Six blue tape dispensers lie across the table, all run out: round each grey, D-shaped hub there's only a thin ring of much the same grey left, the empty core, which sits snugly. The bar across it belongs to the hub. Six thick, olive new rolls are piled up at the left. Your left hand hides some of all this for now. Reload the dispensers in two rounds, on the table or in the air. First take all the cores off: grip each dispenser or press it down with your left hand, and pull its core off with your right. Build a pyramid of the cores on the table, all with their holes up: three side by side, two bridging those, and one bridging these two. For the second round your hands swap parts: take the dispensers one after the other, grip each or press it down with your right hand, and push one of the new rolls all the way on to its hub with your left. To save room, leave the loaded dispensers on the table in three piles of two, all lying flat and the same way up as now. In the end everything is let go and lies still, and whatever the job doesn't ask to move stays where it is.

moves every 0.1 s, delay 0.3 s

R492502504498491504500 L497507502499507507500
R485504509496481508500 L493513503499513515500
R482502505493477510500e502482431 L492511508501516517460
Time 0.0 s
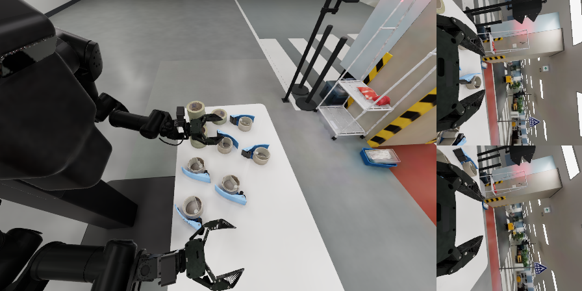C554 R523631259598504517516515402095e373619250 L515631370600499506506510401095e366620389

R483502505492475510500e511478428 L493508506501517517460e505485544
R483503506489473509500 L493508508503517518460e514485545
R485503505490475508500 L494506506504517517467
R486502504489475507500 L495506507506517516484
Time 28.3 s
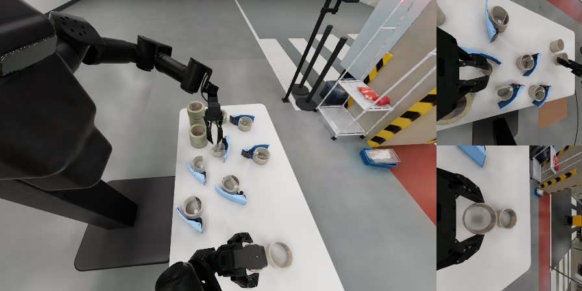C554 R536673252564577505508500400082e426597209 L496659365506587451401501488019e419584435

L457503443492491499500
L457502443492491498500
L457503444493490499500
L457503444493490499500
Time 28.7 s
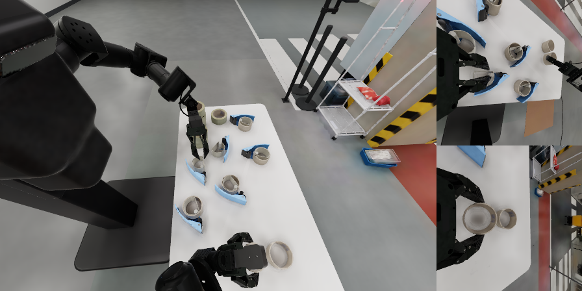C554 R536673253564577505508500400082e426597209 L481661344517582445404501472019e411592433

L458502445492491498500
L461503452493492499500
L465503458495494500500
L474502468497497500500
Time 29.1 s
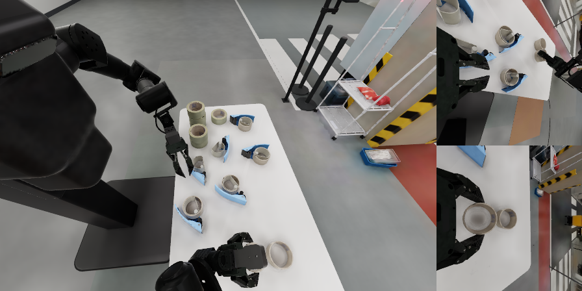C554 R536673253564577505508500400082e426597209 L466662323529576442409502458019e401605424

L479501475
L489501487
L495500494
hold
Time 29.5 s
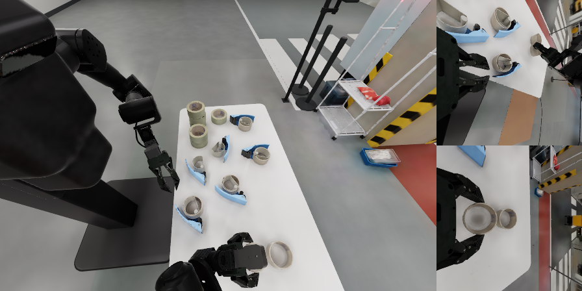C554 R536673253564577505508500400082e426597209 L454664308535572440413501451019e392614414

hold
R504507501 L504510490
R508514501 L509521480500499500500
R508514503 L511525478
R507510502 L511525480
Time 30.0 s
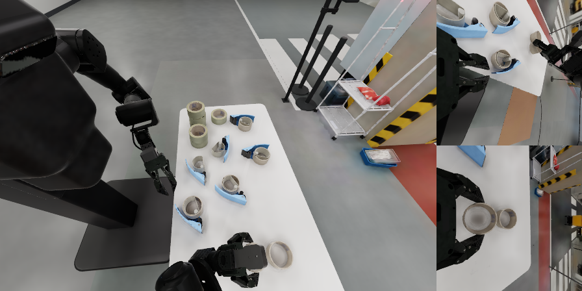C554 R536674252564577505507500400082e427598209 L453664305534572439413500451019e391615411

R504504501500500500514 L509520484
R502501501500500500514 L506516488
R501499501500500500512 L504508494500500500481
R500499501500500500507 L502503498500500500481
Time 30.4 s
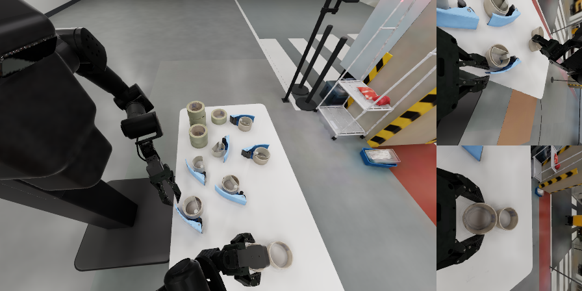C554 R539678253564577505507500400082e428599212 L457673297535572440413500450019e394619405

R494489500 L501500499500500500488
R488479499
R485473496
R484473496
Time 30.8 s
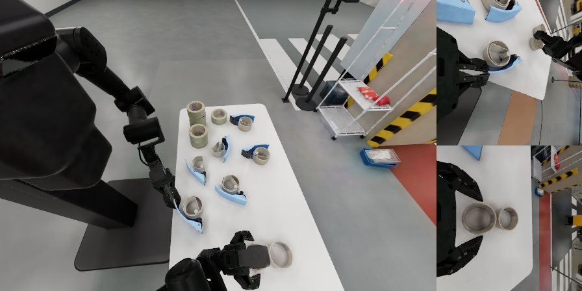C554 R539678253564577505507501400095e428599212 L458676295535572440413500450002e395620402

R487478497
R490483498
R494491498
R498497498
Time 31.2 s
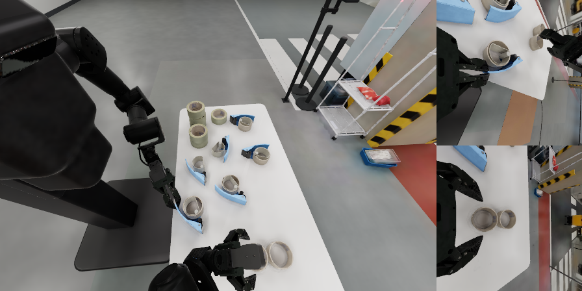C554 R533668253564577505507501400095e425596206 L458676295535572440413500450002e396620402

hold
hold
hold
R491498511499492500500 L500495500
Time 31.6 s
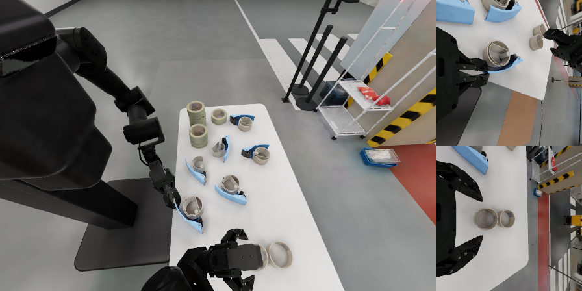C554 R532665253564577505507500400095e423593204 L458676295535572440413500450002e396620402

R483495522499484500500 L500491500
R480494526500476500500 L502480508500509500499
R481494524499472500500 L505471517499517499499
R482493520498471500500 L513472530500522497499
R482493523499471500500 L511477534500525498499
R482493522499471499500 L513481538501526498499
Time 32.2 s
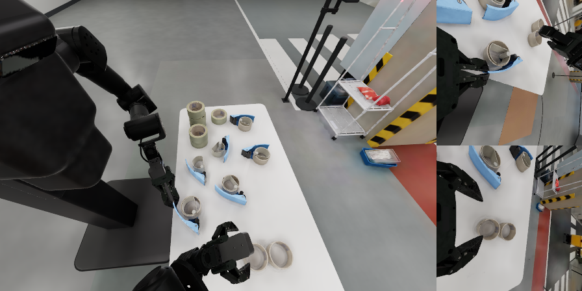C554 R525663262560577522533501406095e423589201 L457672296528572437409498458002e400617406

R482493523499471499500 L514485540501526498499
R482494523500471500500 L514486541501526499499
R483493524500471500500 L513487541501525499499
R483494522499472499500 L514487540501525498499
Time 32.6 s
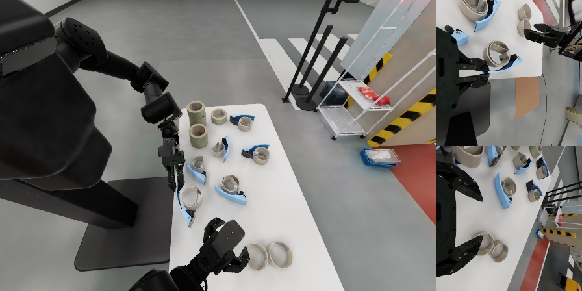C554 R517661272546577545569500428095e425582197 L459662309503571430400499495002e414602422

R483494524500471499500 L513487540501525499499
R482495526500471500500 L513490539501524499499
R484495525500472500500 L514493537500522499499
R484494526500471500500 L510503526500514500499
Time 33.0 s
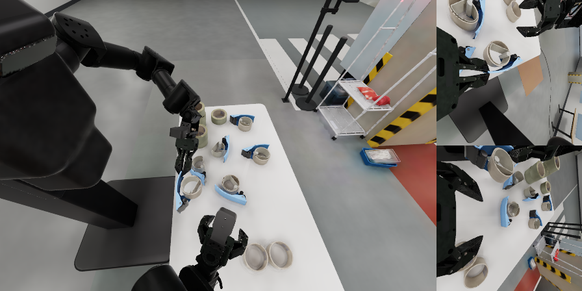C554 R509658281524577560593500464095e429580198 L462656324476571434406499534002e421592429

R484494525500471500500e520512520 L509511517501506499499
R484493526500471499500e521513523 L502508507
R484493527501471499500 L501502502
R484493527501471500500
